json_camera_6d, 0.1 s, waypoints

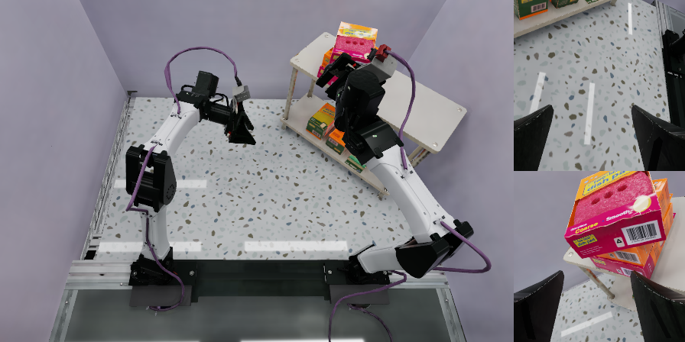R 215 -248 723, 20 -84 51, 88 38 29, 71. L -18 -119 901, 93 22 30, 9 64 -77, 86. Camera 962, 3 -47 -88
{"right": {"position": [0.215, -0.248, 0.723], "rotation": [0.441, -0.389, -0.809, 0.875, 0.384, 0.293], "gripper": 0.071}, "left": {"position": [-0.018, -0.119, 0.901], "rotation": [0.361, -0.739, -0.568, 0.094, 0.635, -0.767], "gripper": 0.086}}

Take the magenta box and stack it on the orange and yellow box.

{"right": {"position": [0.210, -0.254, 0.724], "rotation": [0.785, -0.200, -0.586, 0.599, 0.485, 0.637], "gripper": 0.072}, "left": {"position": [-0.018, -0.119, 0.901], "rotation": [0.366, -0.740, -0.564, 0.093, 0.632, -0.769], "gripper": 0.087}}
